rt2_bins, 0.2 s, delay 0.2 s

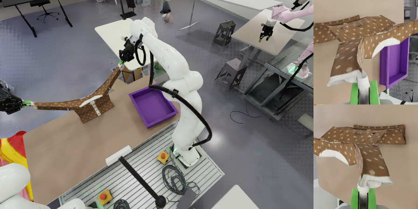R 631 -283 397, 9 69 -72, 1 -72 -69, 11. L 621 330 394, 11 -77 -63, 3 -63 77, 12. Camera -212 -10 1081, 47 -33 -82, -57 -82 0

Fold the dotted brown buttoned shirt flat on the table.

0 132 121 137 141 127 123 255 138 125 136 120 127 127 254
